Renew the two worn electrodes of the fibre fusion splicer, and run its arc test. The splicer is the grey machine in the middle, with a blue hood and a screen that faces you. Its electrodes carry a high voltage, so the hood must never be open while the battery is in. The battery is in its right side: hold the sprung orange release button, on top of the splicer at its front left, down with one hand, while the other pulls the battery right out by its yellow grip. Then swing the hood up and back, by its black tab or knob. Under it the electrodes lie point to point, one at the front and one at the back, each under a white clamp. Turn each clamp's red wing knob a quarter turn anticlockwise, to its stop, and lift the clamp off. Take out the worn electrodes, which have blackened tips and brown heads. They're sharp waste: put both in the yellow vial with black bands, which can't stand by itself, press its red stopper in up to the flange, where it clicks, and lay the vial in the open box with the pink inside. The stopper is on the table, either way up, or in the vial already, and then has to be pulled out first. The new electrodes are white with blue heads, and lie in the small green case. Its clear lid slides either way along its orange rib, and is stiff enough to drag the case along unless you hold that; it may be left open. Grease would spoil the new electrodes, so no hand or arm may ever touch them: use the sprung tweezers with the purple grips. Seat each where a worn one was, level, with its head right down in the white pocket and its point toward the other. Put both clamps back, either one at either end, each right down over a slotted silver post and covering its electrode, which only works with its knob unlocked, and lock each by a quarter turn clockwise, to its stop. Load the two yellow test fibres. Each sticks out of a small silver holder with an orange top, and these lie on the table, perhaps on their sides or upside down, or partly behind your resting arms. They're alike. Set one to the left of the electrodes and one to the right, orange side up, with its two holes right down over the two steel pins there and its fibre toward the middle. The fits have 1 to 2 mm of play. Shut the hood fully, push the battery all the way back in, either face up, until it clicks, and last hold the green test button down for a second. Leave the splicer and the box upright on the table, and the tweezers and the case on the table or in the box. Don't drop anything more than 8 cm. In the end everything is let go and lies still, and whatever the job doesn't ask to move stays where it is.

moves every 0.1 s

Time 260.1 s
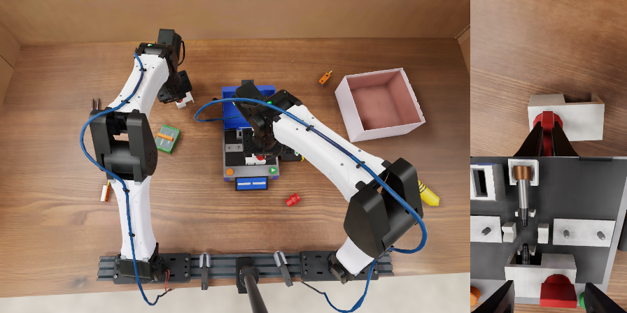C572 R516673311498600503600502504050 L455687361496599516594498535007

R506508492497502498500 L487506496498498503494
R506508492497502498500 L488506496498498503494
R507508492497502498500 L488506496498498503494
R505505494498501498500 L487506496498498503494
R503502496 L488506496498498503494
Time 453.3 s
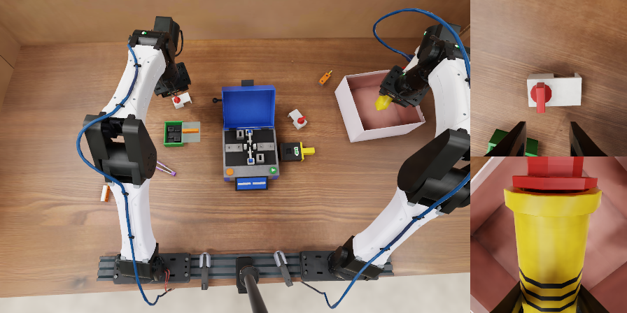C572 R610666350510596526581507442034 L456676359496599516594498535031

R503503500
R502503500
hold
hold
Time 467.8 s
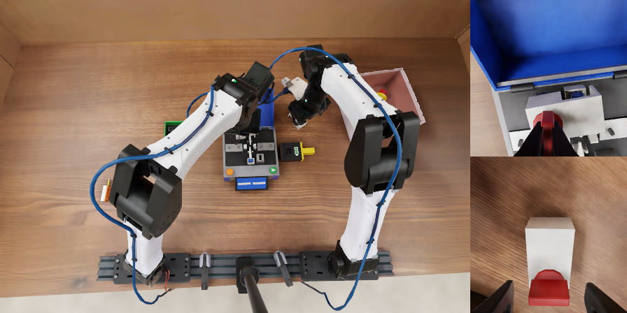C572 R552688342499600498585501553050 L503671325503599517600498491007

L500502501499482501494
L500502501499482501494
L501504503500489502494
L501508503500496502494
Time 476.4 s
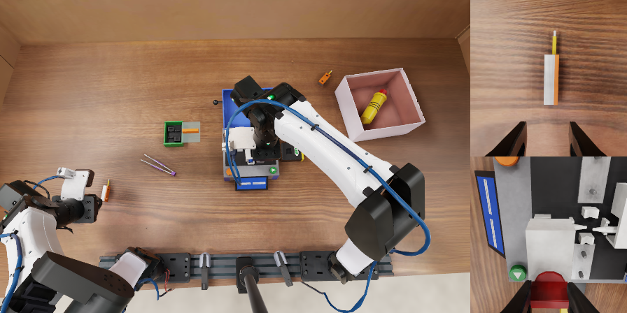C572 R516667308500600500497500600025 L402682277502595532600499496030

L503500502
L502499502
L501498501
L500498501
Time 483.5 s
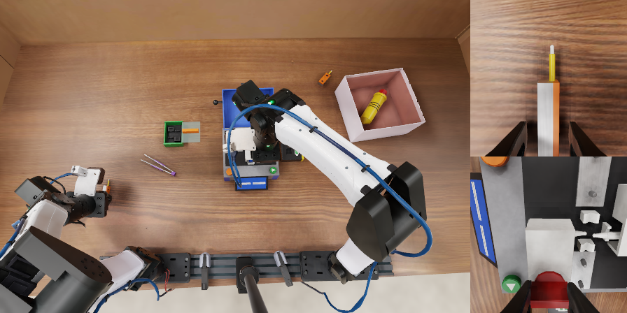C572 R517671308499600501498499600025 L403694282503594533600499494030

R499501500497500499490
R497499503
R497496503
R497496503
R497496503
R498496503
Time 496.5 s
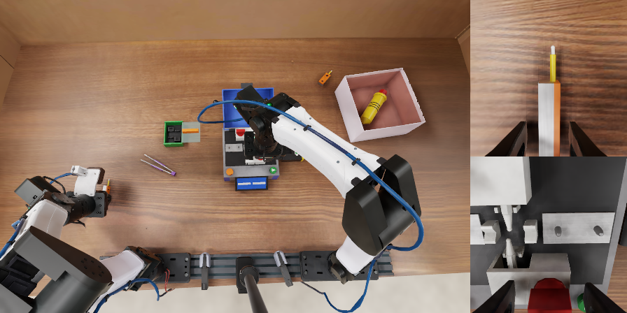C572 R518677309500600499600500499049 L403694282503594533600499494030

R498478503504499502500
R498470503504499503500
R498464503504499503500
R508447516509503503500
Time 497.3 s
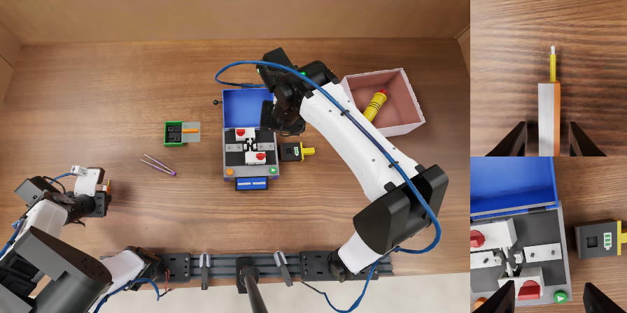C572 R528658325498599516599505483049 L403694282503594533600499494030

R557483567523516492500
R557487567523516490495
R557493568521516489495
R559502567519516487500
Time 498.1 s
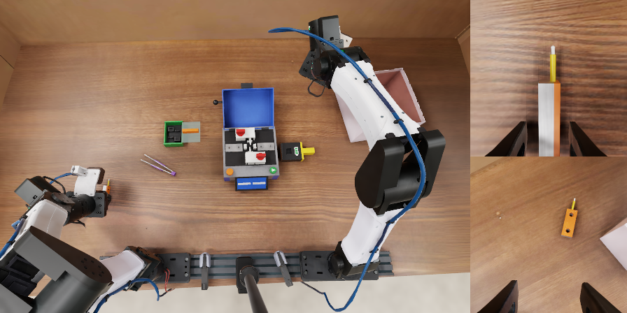C572 R563663372527579555586506449045 L403694282503594533600499494030

R540556534514519482500
R527559512508517484500
R519560495502515486500
R515540494500510490500
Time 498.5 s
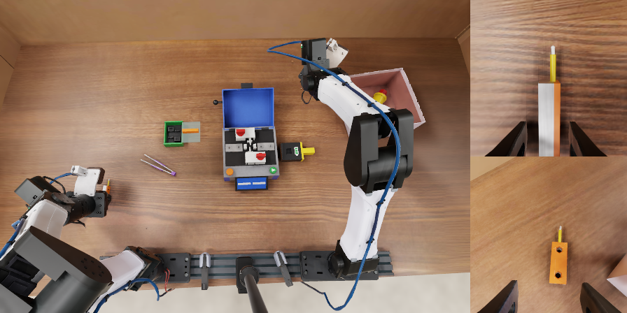C572 R572681379545568558578503437045 L403694282503594533600499494030

R514523499500506493500
R509510500500504495500
R505506499500502496500
R503502498500502496500
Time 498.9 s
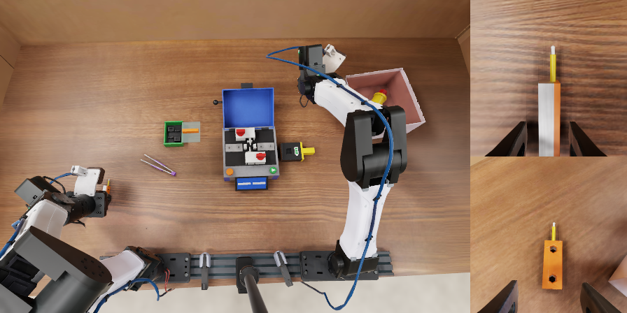C572 R573685379548566558576501436045 L403694282503594533600499494030

R503501498500501497500
R503502498500501497500
R502502498499501497500
R502503496499501497500
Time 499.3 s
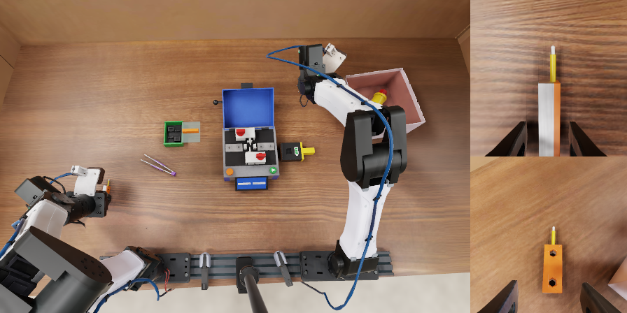C572 R574684380549565558576501435045 L403694282503594533600499494030

R501503496
R501504497
R500503498
R500502499
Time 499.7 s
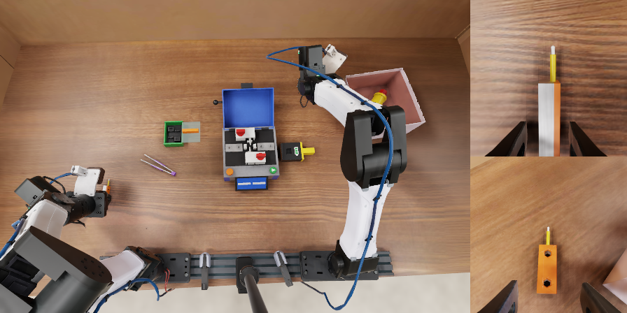C572 R574684379550565557575500434045 L403694282503594533600499494030

R500503499
R500502499
hold
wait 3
R502508506
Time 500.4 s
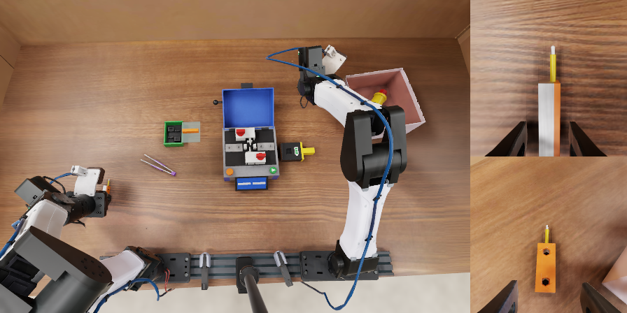C572 R574685379550565557575499434045 L403694282503594533600499494030

R505516512
R506519514
R508512517
R508498518503500502500
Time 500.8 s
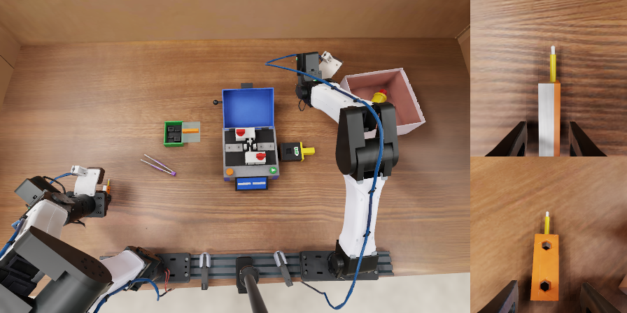C572 R576694380551566555575496434045 L403694282503594533600499494030

R506496516503500502500
R503497513
R501498511
R501498509
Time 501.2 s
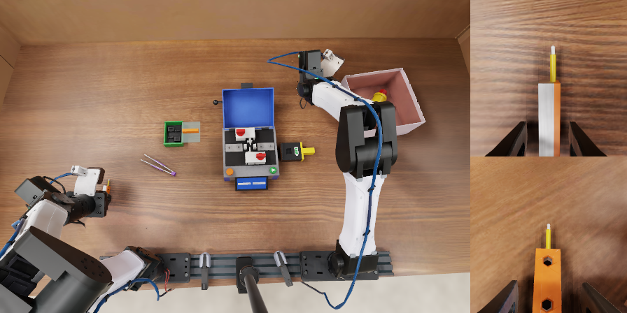C572 R577694382552565556575497434045 L403694282503594533600499494030

R501498508
R501498507
R501498507
R501498507
R501498507
R500498505
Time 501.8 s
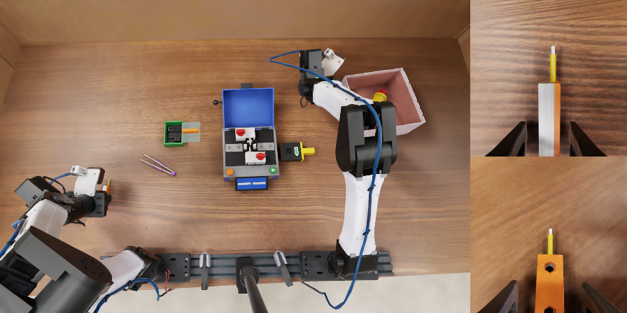C572 R578694384551565556575498434045 L403694282503594533600499494030

R499498503
R499498502
R499498502
R499498501
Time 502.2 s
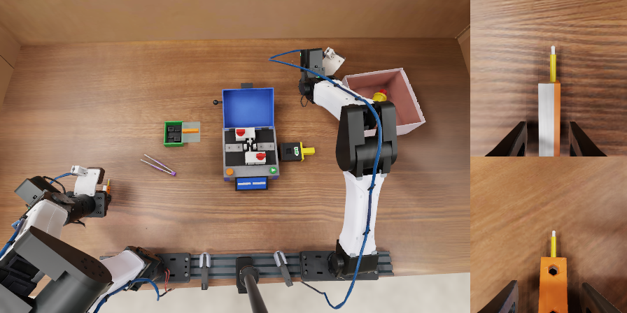C572 R577694384550565557576499434045 L403694282503594533600499494030

R500498500
R500498500
R500498500
R500498500
R500498500
R500498500
R500498500
R500498500
R500498500
R500498500
R500498500
hold
R500498500
hold
R500498500500500500467
R500498500500500500467
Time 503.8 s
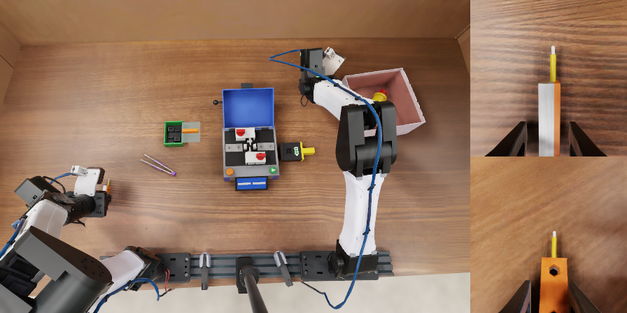C572 R577694384550566557576499434022 L403694282503594533600499494030

R500499500500500500486
R500498500500500500494
R500498500500500500494
R500498500500500500494
R500494501501500500504
R500489502502500500500
R500484503503500500500
R499480503504500500500
R499476503504500500500
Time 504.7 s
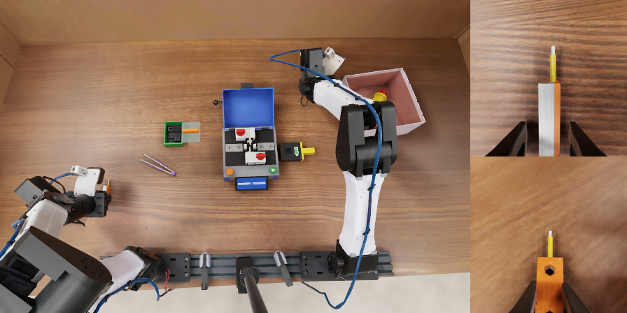C572 R577694384550566556576499434018 L403694282503594533600499494030

R499472503503500500500
R500463503504500500500
R500454506506501501500
R496430504507489501500
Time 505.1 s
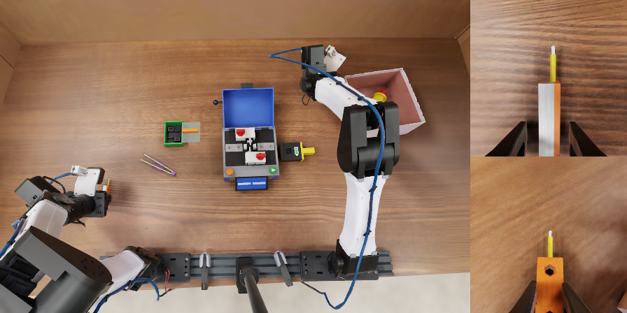C572 R577690383550567555576497435018 L403694282503594533600499494030

R492411503507478501500
R481409486505462501500
R471421471503452500500
R456453454499444499500
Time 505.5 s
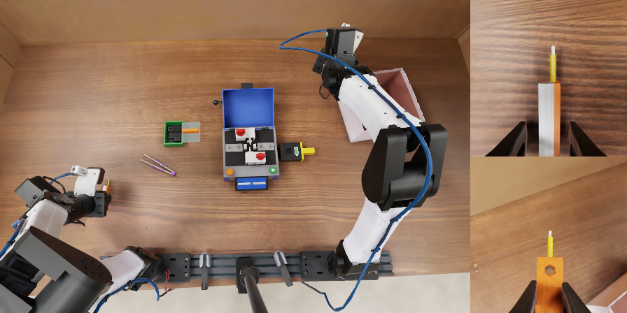C572 R573661378528563572593502463018 L403694282503594533600499494030

R443476447498440499500
R436492441497438499500
R434495438499437500500
R434494436501436501500
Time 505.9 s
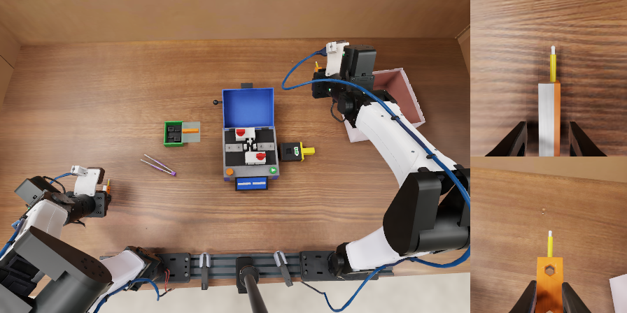C572 R557657360486567573598500519018 L403694282503594533600499494030

R434494432502436501500
R434496431504436502500
R434497429505436503500
R435502428505436504500
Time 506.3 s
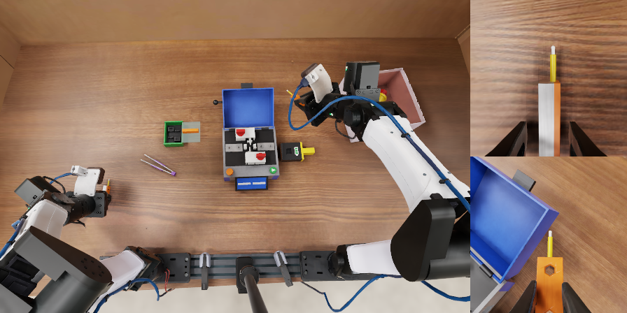C572 R540658340448570549571503571018 L403694282503594533600499494030

R436505428506436506500
R443516439508439507500
R453529453508443508500
R468537472507457508500
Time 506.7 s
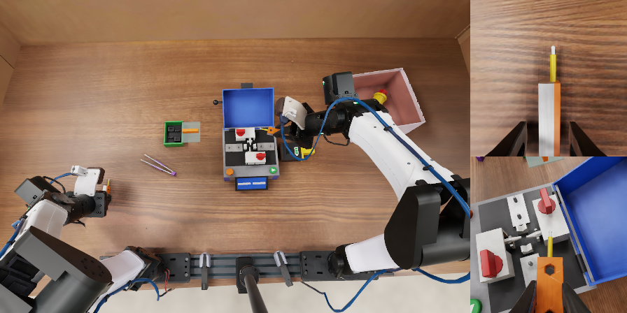C572 R525667321429569510521507598018 L403694282503594533600499494030

R478534485508468508500
R485516492508480508500
R488503495506488507500
R489496496503493507500
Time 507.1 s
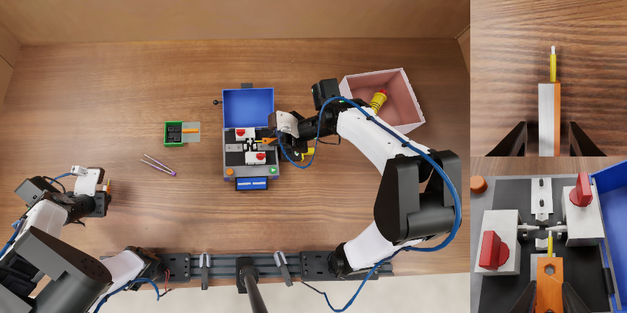C572 R523675319427568501502501600018 L403694282503594533600499494030

R489496497501495507500
R490496497500496506500
R490496497499497506500
R492498497499498505500
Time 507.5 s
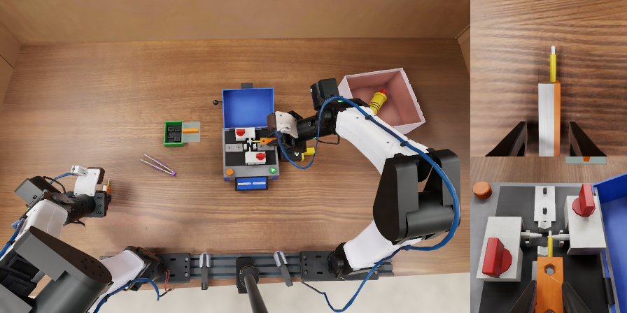C572 R522674318424565499499500600018 L403694282503594533600499494030

R495499498499499503500
R497500499
hold
hold
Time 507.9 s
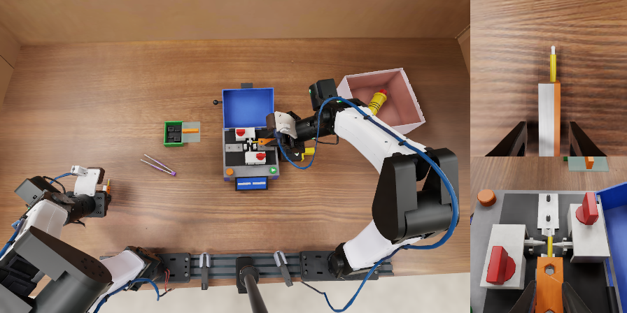C572 R521673318423563498498501600018 L403694282503594533600499494030

hold
hold
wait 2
R501504499
R502508498499500498500
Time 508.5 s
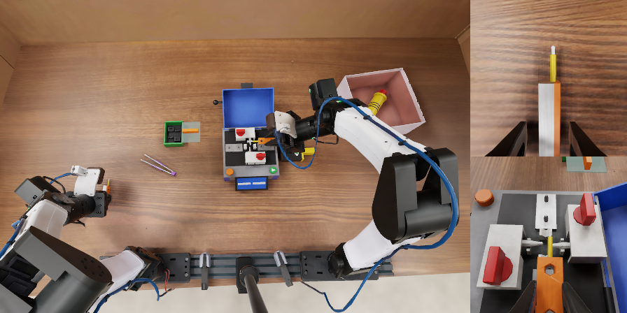C572 R520673318423563499498500600018 L403694282503594533600499494030

R502509497
R502510497
R502508497
R502507496
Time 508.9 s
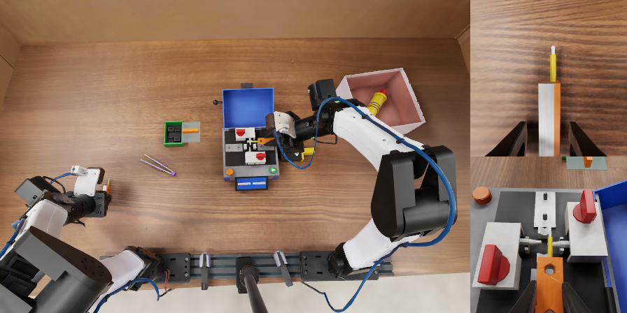C572 R520674319423563498498500600018 L403694282503594533600499494030

R502506496
R502506496
R503506496
R503506496
R502506496
R502505496
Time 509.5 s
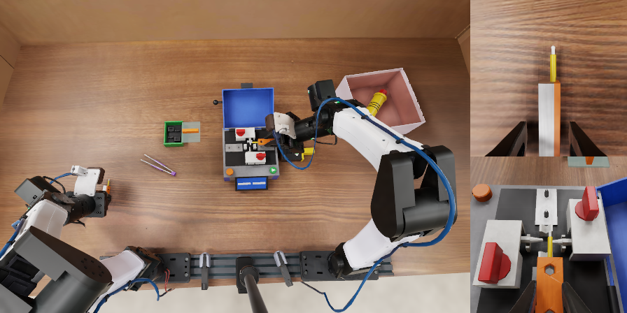C572 R521675318423564498498500600018 L403694282503594533600499494030

R501503497
R501501499
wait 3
R500502499
R501504499
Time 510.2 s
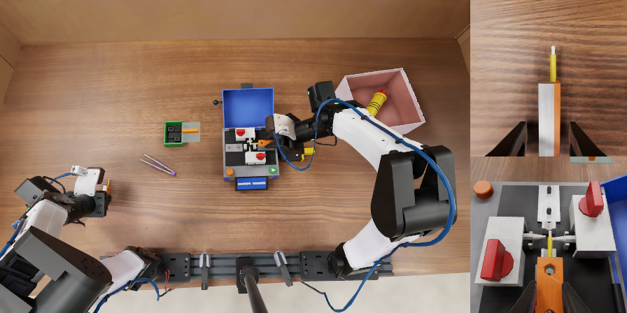C572 R521676318424565498498501600018 L403694282503594533600499494030

R501504499
R501502500
hold
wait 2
R500503502
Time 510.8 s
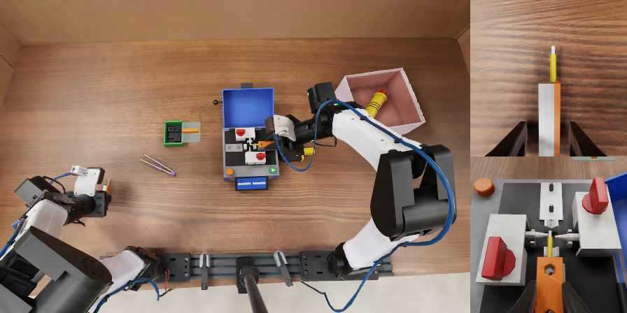C572 R521677317424565497498501600018 L403694282503594533600499494030

R500506502
R501507501
R501507499
R501507500
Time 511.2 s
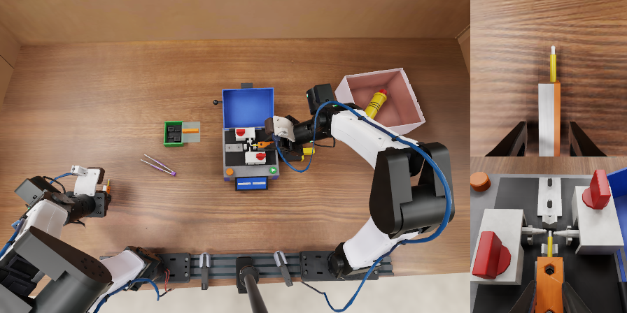C572 R521679318424565498498501600018 L403694282503594533600499494030

R501506500
R501504500
R501502500
hold
R501502500
hold
hold
hold
R500500500
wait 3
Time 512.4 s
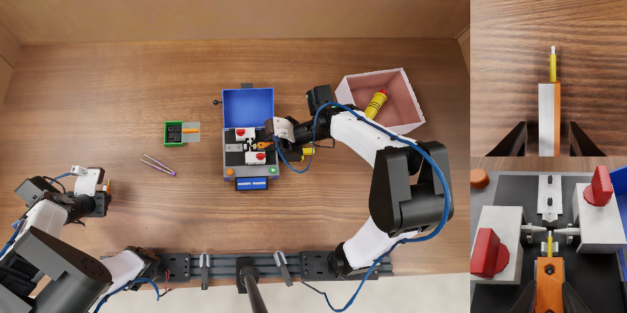C572 R521680318424564498498501600018 L403694282503594533600499494030

R500500500500500500514 L501500500500500500478
R500500500500500500509 L501500500500500500478
L500500500500500500490
R500497501
